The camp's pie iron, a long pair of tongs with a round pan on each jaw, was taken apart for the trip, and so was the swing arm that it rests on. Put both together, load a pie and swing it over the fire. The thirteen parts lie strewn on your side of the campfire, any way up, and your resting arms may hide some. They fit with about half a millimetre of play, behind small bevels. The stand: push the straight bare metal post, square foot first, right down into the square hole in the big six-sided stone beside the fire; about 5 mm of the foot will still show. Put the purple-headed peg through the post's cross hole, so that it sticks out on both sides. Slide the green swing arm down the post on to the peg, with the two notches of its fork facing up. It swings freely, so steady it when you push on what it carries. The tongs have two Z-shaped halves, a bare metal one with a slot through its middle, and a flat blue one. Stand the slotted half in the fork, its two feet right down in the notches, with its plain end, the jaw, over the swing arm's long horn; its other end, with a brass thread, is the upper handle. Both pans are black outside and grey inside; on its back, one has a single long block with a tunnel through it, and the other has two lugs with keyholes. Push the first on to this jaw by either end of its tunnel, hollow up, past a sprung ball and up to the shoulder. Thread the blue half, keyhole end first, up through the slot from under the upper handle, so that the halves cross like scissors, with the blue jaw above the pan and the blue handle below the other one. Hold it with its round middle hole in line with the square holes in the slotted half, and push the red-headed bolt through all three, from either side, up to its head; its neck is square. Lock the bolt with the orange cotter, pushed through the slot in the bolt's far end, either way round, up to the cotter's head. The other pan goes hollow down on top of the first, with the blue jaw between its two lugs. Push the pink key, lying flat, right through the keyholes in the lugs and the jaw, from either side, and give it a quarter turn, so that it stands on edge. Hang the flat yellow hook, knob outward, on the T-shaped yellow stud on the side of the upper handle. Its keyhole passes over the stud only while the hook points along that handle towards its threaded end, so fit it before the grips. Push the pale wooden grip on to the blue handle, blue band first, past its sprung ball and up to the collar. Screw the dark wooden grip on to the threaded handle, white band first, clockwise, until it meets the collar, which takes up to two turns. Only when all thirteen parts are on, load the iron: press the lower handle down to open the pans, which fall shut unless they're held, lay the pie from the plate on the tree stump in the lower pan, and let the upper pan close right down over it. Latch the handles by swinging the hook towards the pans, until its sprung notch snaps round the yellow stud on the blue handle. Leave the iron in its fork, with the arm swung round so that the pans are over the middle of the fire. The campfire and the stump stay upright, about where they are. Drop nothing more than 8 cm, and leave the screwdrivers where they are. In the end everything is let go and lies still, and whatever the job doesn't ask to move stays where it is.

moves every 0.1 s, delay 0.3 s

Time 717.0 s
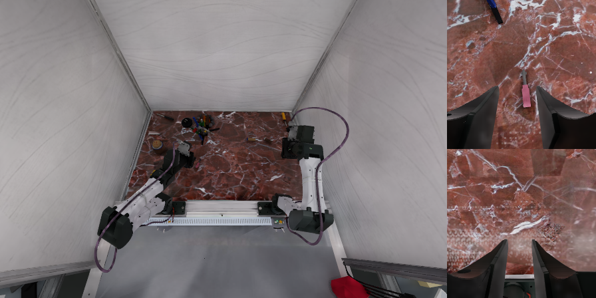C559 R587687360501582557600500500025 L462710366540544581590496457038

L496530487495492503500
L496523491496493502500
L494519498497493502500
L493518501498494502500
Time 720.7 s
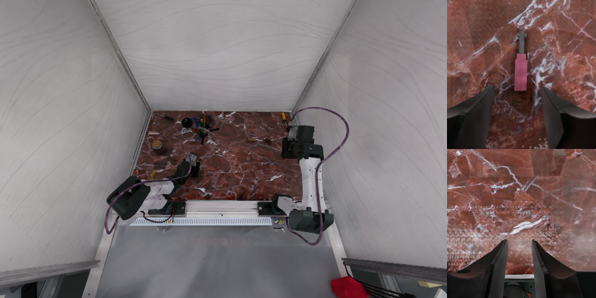C559 R587687360501582557600500500025 L463737364528552581595498468047

L502500500501503501500
L502500500501503501500
hold
L501500499500502502500
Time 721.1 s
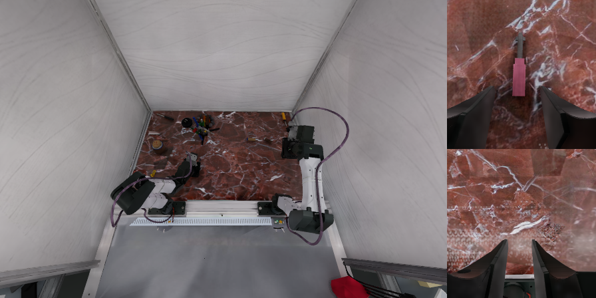C559 R587687360501582557600500500025 L464737365529551581595498468047

hold
hold
hold
L501500499500501501460
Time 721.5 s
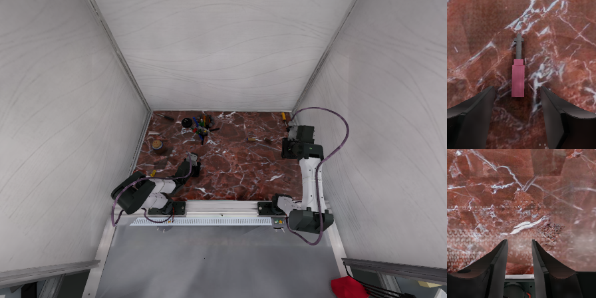C559 R587687360501582557600500500025 L464737365529550581594498467047

L501500499500501500460
L501500500500501500466
L501500500500500500488
L501500500500500500488
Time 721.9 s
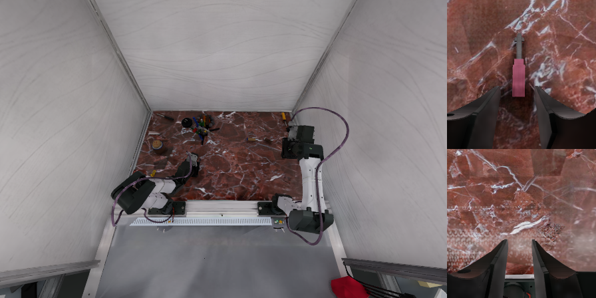C559 R587687360501582557600500500025 L464737365529550581594499466013

L501500500500500500488
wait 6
R487501508504496503511 L502492504501500499490
R474501515509492505511 L505484508502500498490
R472501517509492506508 L506482508502500498490
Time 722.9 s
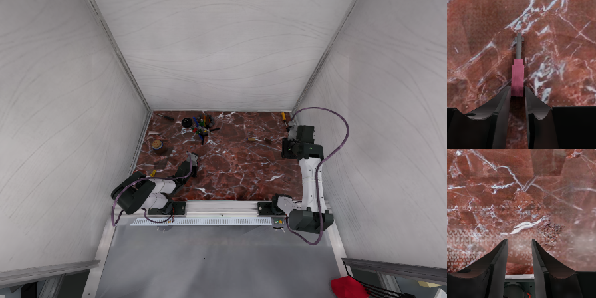C559 R587687360501582557600500500025 L464737365529550581594500466013

R464503519511489507500 L506481507503500498490
R461502521513488508500 L505483506503500498490
R461504519512488507500 L503487504
R458504520513487508500 L502486504
